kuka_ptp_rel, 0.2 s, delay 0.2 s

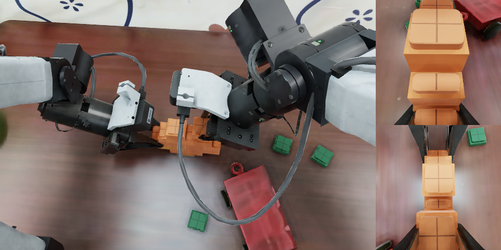R joints 31 86 60 -45 -26 -51, 236 -2 124, 3 52 -85, 100 -6 0, 30. L joints 0 101 46 -40 57 95, 243 88 55, -5 -84 -54, -100 5 2, 29. Camera 54 4 566, 39 5 -92, 6 -100 -3

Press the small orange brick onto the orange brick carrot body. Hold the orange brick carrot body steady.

R: PTP_REL {A1 0.31, A2 0.36, A3 -0.44, A4 0.86, A5 0.22, A6 0.42}
R: GRIP(0.0)
L: GRIP(0.0)
